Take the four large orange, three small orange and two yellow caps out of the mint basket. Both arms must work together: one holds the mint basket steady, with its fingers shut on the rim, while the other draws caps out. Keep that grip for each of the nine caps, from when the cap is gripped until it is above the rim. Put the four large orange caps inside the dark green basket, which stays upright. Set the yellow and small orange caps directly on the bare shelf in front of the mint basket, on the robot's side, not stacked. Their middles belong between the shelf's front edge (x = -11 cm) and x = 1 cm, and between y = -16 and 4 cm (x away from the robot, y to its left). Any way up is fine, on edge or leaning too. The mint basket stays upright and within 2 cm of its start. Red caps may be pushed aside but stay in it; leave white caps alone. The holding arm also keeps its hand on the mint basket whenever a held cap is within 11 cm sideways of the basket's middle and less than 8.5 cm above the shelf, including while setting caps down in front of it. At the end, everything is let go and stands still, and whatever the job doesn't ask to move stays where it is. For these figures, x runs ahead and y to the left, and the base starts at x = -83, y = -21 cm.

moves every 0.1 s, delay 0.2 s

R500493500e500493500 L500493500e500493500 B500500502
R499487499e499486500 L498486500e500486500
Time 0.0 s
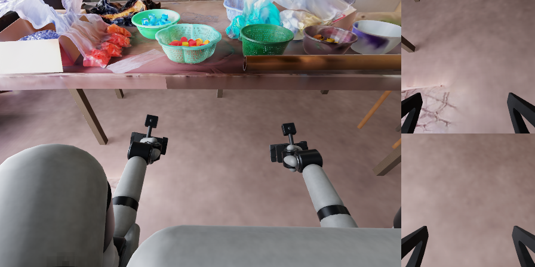C546 R588663379512568573598483500089e576607263 L451658385490564576598521495089e458606267

R499481499e499481500 L498480500e500480500
R499479500e499478500 L499477500e500478500
R499478500e499478500 L499477500e500478500
R500479500e500478500 L499477500e500478500
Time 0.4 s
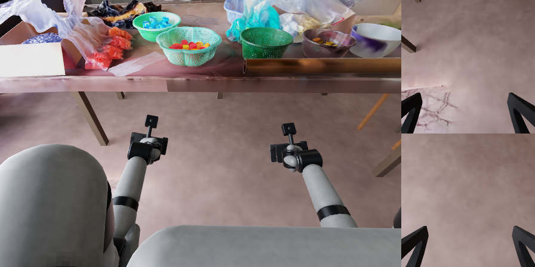C546 R587660379512568572598483500089e575604263 L450654386490564576598521495089e457603268

R500479500e500478500 L499477500e500478500
R499478500e499478500 L499477501e500478500
R499478500e499478499 L499477501e500477500
R499479499e500478499 L499477500e500477500
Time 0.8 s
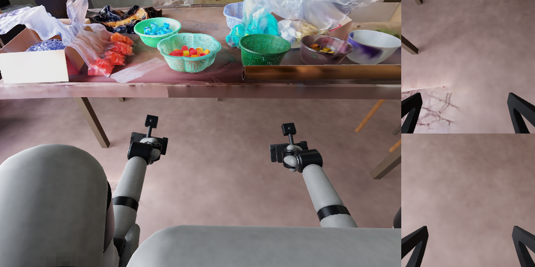C546 R587660381512568572598483500089e574604265 L450654388490564576598521495089e457603270

R500479499e500478499 L499477500e500477500
R500478500e499478500 L499478500e499478500
R499478500e499478500 L498477500e499478500
R499479500e500478500 L498477500e500478500
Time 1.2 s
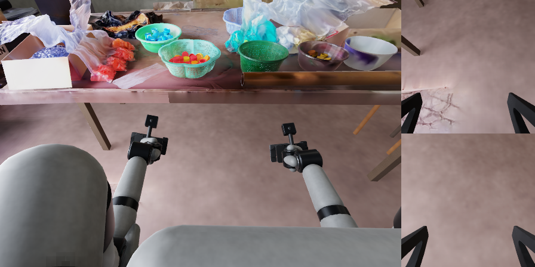C546 R584657382512568572598483500089e572602266 L448652389490564576598520495089e455601270

R499479499e500478499 L499477501e500477500
R499478500e499478499 L499477501e499477500
R499478500e499478500 L498477500e499477500
R499479499e500478499 L498477500e500477500
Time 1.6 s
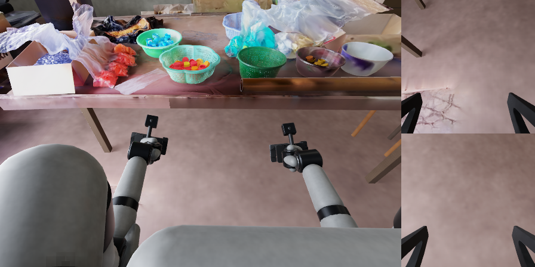C546 R587660381512568572598483500089e574604265 L450655389490564576598520495089e457604270

R500479499e500478499 L498477500e500477500
R499479499e499478499 L498477500e500477500
R499479500e499478500 L498477500e499477500
R499479500e500478500 L498477500e499477500
